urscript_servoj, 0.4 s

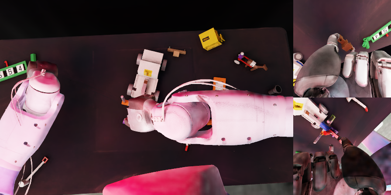R joints 107 -35 -21 117 -118 23 3, 338 20 188, 24 -7 -97, -39 -92 -3, 28, tips -52 -70 199, -47 -106 199, -28 -75 101, -8 -76 93, 11 -84 84. L joints 50 -48 38 85 -128 44 -27, 506 333 80, -9 34 -94, 96 28 1, 65, tips -56 58 198, -56 138 198, -28 79 97, -7 80 91, 12 87 82. Camera 240 24 946, 20 -2 -98, -11 -99 0
servoj([1.8652, -0.6052, -0.3670, 2.0423, -2.0633, 0.4047, 0.0562]) # right
rq_move(179) # right
set_thumb([-0.052, -0.070, 0.199]) # right
set_index([-0.047, -0.106, 0.199]) # right
set_middle([-0.028, -0.075, 0.101]) # right
set_ring([-0.008, -0.076, 0.093]) # right
set_little([0.011, -0.084, 0.084]) # right
servoj([0.8664, -0.8320, 0.6557, 1.4875, -2.2346, 0.7682, -0.4713]) # left
rq_move(85) # left
set_thumb([-0.056, 0.058, 0.198]) # left
set_index([-0.056, 0.138, 0.198]) # left
set_middle([-0.028, 0.079, 0.097]) # left
set_ring([-0.007, 0.080, 0.091]) # left
set_little([0.012, 0.087, 0.082]) # left

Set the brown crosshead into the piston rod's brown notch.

servoj([1.8721, -0.6249, -0.3691, 2.0638, -2.0630, 0.4080, 0.0561]) # right
rq_move(175) # right
set_thumb([-0.052, -0.071, 0.199]) # right
servoj([0.8905, -0.8426, 0.6319, 1.5426, -2.2553, 0.7937, -0.4356]) # left
rq_move(194) # left
set_middle([-0.028, 0.079, 0.096]) # left
